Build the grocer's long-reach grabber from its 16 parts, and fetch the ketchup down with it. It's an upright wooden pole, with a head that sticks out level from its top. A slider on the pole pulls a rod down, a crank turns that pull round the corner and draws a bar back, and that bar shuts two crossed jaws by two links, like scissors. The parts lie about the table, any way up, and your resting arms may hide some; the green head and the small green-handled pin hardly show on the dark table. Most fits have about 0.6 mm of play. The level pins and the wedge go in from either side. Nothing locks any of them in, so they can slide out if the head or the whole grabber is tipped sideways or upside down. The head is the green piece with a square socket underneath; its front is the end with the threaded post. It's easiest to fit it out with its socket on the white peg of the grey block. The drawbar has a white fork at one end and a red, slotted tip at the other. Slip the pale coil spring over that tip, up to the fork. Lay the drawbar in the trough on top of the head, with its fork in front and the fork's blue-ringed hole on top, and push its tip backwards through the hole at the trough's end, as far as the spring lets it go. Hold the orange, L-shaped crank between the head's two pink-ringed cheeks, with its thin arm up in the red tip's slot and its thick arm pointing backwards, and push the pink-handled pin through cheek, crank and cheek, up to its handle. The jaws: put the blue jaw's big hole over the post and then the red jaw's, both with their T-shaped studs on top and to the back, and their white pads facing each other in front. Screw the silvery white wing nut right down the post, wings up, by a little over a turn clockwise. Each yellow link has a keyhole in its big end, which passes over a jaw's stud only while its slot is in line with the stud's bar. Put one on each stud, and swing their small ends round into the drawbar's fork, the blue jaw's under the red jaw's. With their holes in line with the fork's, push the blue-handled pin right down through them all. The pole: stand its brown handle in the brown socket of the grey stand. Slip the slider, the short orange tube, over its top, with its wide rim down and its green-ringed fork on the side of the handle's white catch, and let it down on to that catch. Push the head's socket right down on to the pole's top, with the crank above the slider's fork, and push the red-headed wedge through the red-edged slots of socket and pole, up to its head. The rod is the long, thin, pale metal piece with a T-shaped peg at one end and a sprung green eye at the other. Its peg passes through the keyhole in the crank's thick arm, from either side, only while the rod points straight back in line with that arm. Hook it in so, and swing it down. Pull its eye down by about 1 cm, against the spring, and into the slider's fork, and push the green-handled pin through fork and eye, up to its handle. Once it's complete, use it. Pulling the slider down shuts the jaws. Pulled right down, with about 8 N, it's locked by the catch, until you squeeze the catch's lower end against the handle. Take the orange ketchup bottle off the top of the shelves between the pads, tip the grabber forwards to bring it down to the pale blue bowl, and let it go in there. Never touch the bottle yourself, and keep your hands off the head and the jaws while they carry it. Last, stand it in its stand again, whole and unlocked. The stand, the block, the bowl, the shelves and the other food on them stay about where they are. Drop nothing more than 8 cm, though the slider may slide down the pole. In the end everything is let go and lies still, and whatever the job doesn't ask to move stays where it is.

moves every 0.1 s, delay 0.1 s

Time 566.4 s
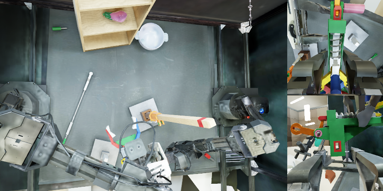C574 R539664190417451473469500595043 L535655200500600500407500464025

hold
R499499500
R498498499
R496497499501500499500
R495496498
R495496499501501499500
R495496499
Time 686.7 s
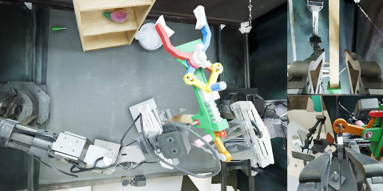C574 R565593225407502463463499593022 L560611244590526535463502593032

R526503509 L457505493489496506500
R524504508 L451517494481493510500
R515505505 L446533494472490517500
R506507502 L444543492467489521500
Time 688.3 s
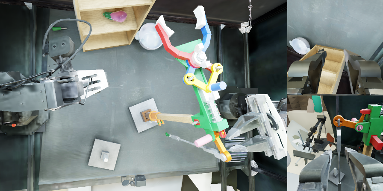C574 R574592228407502464464499593022 L498645266526594522408531476032

R499506500 L456522539487456506500
R499506500 L456523536487456506500
R499507500 L457525534487456506500
R500506500 L458526533488456505500
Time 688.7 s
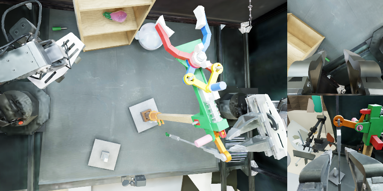C574 R574592228407502464464499593022 L482652282509598516439518423032

R499507500 L462532535488457504500
R499507500 L465537538487457504500
R499507500 L473543544489464502500
R499507500 L479548547491471502500
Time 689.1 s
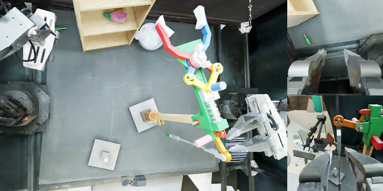C574 R574592228407502464464499593022 L469661296500600506486506401032

R499507500 L488553549494481501500
R499505500 L493556548496488501500
R500503500 L494558545497492500500
L493559542498495500500
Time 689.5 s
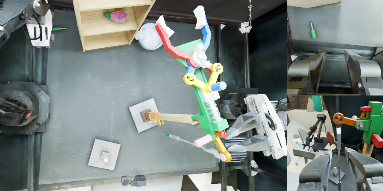C574 R574593228407503464463500593022 L465678314499600502509502400032

L491550533498496500500
L492541524498497500500
L494524512
L496511504
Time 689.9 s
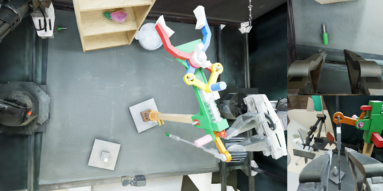C574 R574594228407503464463500593022 L463695325498600501513501401032

L496503500
L497501500
L497501499
L497501499
L496501499
L497501499
L497501499
L497501499
L497501499
L496501499
L497501499
L503506504
L509511510499498501500
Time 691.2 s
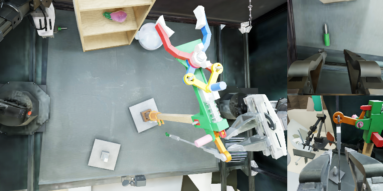C574 R574594228407503464464500593022 L463696326498600500513501401032

L516519516
L521524519500498500500
L516527514
L509528507
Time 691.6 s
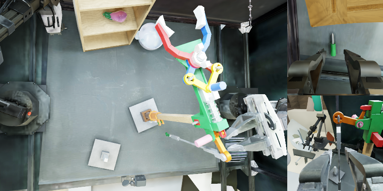C574 R574594228407503464464500593022 L467702331497600500515500401032

L504523503
L501520500
L499515496
L498512495
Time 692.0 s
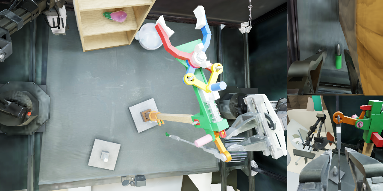C574 R574594228407503464464500593022 L470711335498600502515502401032

L498509493
L498506494
L498504494
L497503493
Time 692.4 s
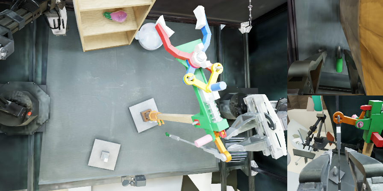C574 R574594228407503464464500593022 L470713335498600502515502401032

L497502493
L498502494
L498502494
L498502494
L498502494
L498502494
L498502494
L499501496
L499501497
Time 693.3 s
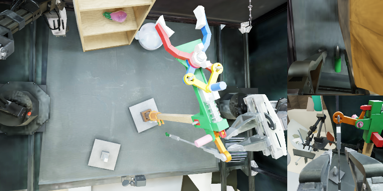C574 R574594228407503464464500593022 L470713334498600501515501401032

hold
hold
L500500499500499500467
L500500499500499500467
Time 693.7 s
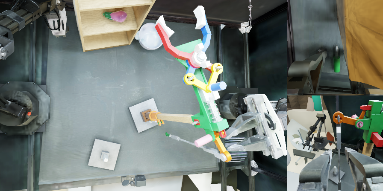C574 R574594228407503464464500593022 L470713334498600500515501401026

L500500499500500500480
L500500499499500500495
hold
hold
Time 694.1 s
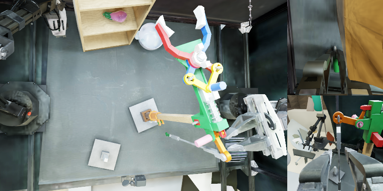C574 R574594228407503464464500593022 L470713333498600500516500401005

hold
hold
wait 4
R500498498507501504511 L499495501
R500498497515502507511 L499491500
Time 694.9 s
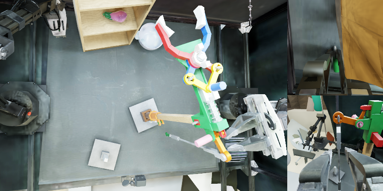C574 R574594229407503464464498593024 L469713333498600499516500401005

R503491491525503514506 L499479501
R505486486532504519500 L499467501501500500496
R508479481535503524500 L494467494499499503496
R509475478536503527500 L487474486496498505496
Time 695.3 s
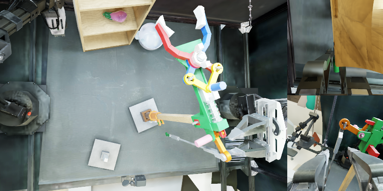C574 R574592228405498469471470591032 L469709332497600497516498401005

R505480476536503528500 L480484477493496508496
R501486473535503529500 L475490472491495510496
R493503474531502524500 L470495466491496513496
R491511478521499515500 L479497476494497509496
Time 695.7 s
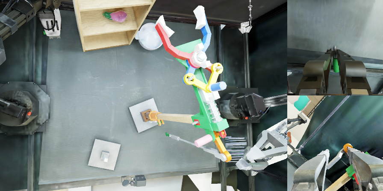C574 R575584219408478467496424564032 L462703323487598487521490403005

R486523476523498514500 L479496476495498509496
R480539477524497512500 L480496479503503508496
R475555477523496509500 L482496482510508508496
R477564483519494504500 L496496494521516502496
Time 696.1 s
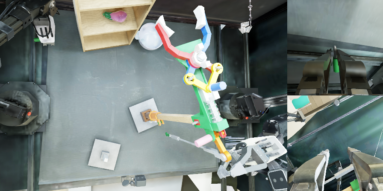C574 R571592212412473460508410543032 L455703316478596482524488404005

R481567486516493500500 L506496503527522497496
R487566488513491498500 L518493505531527492496
R493565488511490496500 L525492504532529489496
R498553491507491496500 L534489495530532486496
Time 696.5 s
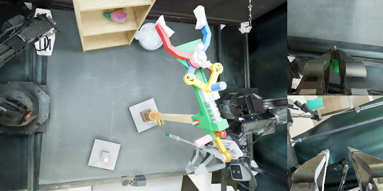C574 R563618206417483447506403521032 L458700317481596522498522403005

R501541493505492496500 L539488488527534484496
R502521496502496498500 L544488474523534482496
R502508498 L545490464519533481496
R502500499 L548489458515532481496
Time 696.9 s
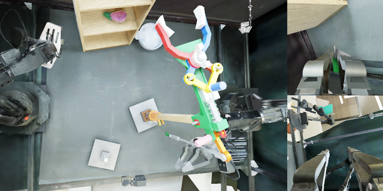C574 R562631204421490440501401515032 L472695313515583554471556422005

R502499499 L548489456511531482496
R502499499 L549486460508528485496
R502499499 L549483465506526488496
R501499499 L551479465505525489496
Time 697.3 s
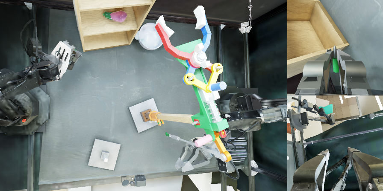C574 R562632204421490440501401515032 L491689300550567554462573443005

R501499499 L553475464504524488496
R502498499 L554471463504523488496
R502497499 L552471461503522488496
R502498499 L550469459503521487496
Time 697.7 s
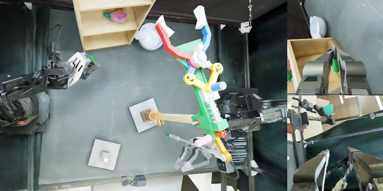C574 R562632204421490440501401515032 L509681288572557539459581458005

R502498499 L548468457502520487496
R502498499 L547465453501519486496
R502498499 L547462449500520486496
R502498499 L544461445500521485496
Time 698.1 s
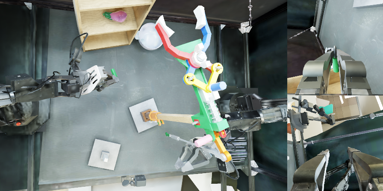C574 R562632204421490440501401515032 L525670273587545520461588471005

R502497499 L540461443500521486496
R502497499 L536460441501521486496
R501498499 L534461439500521486496
R501497499 L530462441500519487496
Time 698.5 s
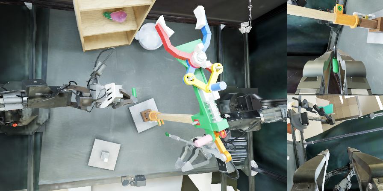C574 R562632204421490440501401515032 L539657253595530497470593480005

L526463443500518487496
L521467446499516488496
L518471450499515489496
L515473449499515490496
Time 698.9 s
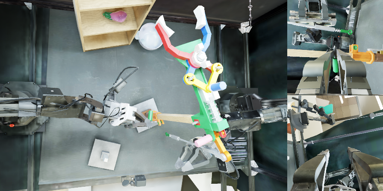C574 R562632204421490440501401515032 L548647234596518477479597485005

L513473447498515489496
L510473440498516488496
L508473437497517488496
L505473436496517488496
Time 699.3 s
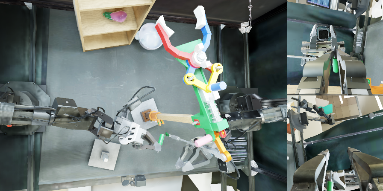C574 R562632204421490440501401515032 L552639215591507460487598486005

L502474437496517487496
L499477448497513489496
L498481459497510491496
L499486477498506494496
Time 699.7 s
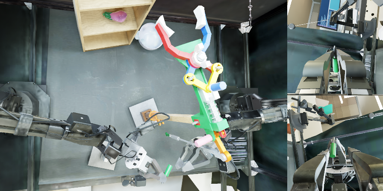C574 R562631204421490440501401516032 L553633195583495444495599484005

L501489490499503495496
L501491497499501497496
L501493499
L500493499
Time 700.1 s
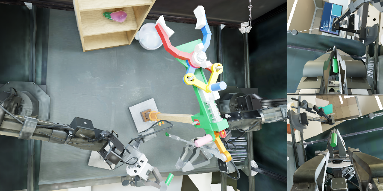C574 R562631204421490440501401516032 L553632191581493441497599483005

L501492499
L501492499
L501492499500500497496
L501492499500500497496
L501492499
L501493499
L500493499
L501493499
R497501498499499501500 L500493499
R493502495 L500492499
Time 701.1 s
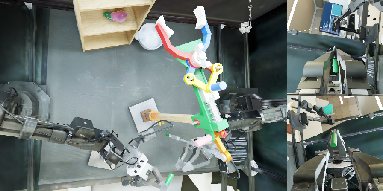C574 R562631204421490440501401516032 L553632191581493442497599483005

R487503492498500503500 L500492499
R484501488497500505500 L500492499
R485500489497500505500 L500493499
R487500491498500504500 L500492499
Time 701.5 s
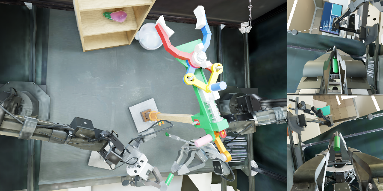C574 R559633201422486439504402518032 L553632191581493442497599484005

R491499495 L500493499
R495498497 L500495499
R497497499 L500497499
R498497499 L500498499
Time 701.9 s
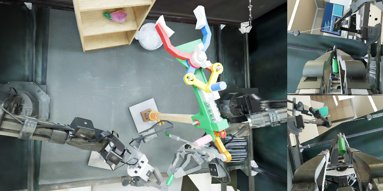C574 R557633199422483439506402520032 L553630191581491442499599483005

R498498500
R499498500
R498498500
R498498500
R499498500
R499498500
R498498500
R499498500
R498499500
R498499500
R497497499
R496495497500500500500
R494493495
R493493493500500498500
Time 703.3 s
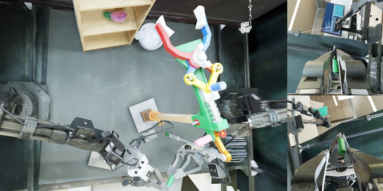C574 R556633199422483440506402520032 L553630191581491441499599483005

R493494494
R494494496
R496496497
R497497499
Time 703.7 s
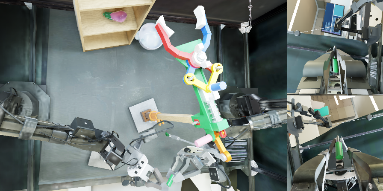C574 R554631197422484440504402520032 L553630191581491441499599483005

R498498499
R498498499
R498498500
R498498500
R498499499
R498498499
R498499500
R498499500
R498499499
R498499500
R498498499
R498498499
R498498500
R499498499
R499498499
R498498499
R499498499
R499498499
R499498499
R499497499
R498497500
R498498500
hold
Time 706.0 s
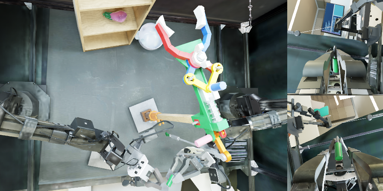C574 R554630197422484440504402520032 L553630190581491441499599483005

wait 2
R499499499500500500473
R499499500500500500473
R500499500500500500486
R500499500500500500494
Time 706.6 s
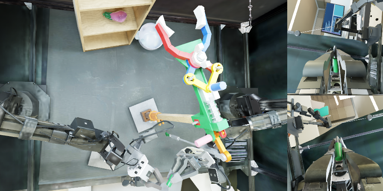C574 R554630197422484440504402520012 L553630190581491441499599483005

R500499500500500500494
R500499500500500500494
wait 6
L500500501500500500516
L500500501500500500516
L500500500500500500512
hold
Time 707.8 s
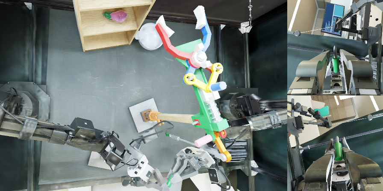C574 R554630196422485440504402520012 L553630190580491441499599483018

hold
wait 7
R507497506498501500490 L497502503
R513493511497502500490 L494501505
R528488523494505501490 L485501511
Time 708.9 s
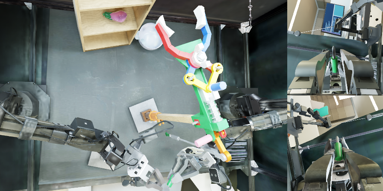C574 R555629197422484440504402521012 L553630190580491441499599483019

R539485532491506501490 L478503517
R545485541489508502490 L476503521503498500513
R546486548487510502490 L478503522507496500513
R540492555485513501490 L487505517518492502508
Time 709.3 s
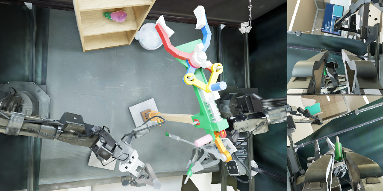C574 R568622207419475447509405531012 L546630195581492442500599486027

R533497559483515500490 L496505513526489502500
R518516555486515495490 L501504512533487503500
R507532550490514489490 L502498510536487503500
R498549540495512483490 L505496515539487503500
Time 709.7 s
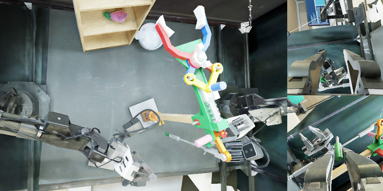C574 R579619224413466464516412545012 L545633200587510452496599513032

R494559533498510480490 L507498519540487504500
R494566526500509478490 L513500524543488504500
R495569523501508477490 L517502525544489505500
R498572522501507476490 L522506526544490507500
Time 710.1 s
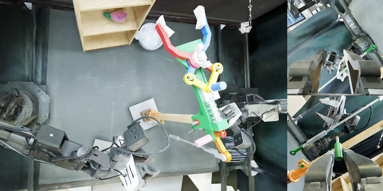C574 R578637236404485477502412548012 L547634209591536481483576563032

R501572523501507476490 L523506526544491508500
R498562517501506481490 L523504526543491509500
R494552510501505486490 L521502526542491510500
R492537503501503491490 L516499520533493508500
